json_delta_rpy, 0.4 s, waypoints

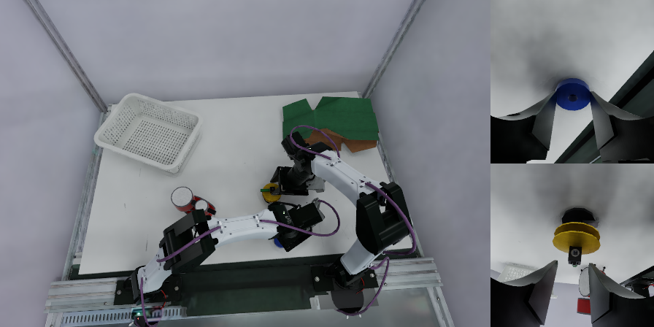R 291 -116 83, 2 23 -97, -100 5 -1, 46. L 135 -135 23, 15 -30 -94, -89 -46 1, 49. Camera -85 13 959, 48 -3 -88, -6 -100 0

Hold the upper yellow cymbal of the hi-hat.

{"right": {"position": {"x": -2.0, "y": -1.0, "z": -17.0}, "rotation": {"roll": -0.1, "pitch": 0.3, "yaw": -0.1}, "grip": 0.49}, "left": {"position": {"x": 0.1, "y": -3.9, "z": -0.2}, "rotation": {"roll": -0.4, "pitch": -0.1, "yaw": -0.4}, "grip": 0.06}}
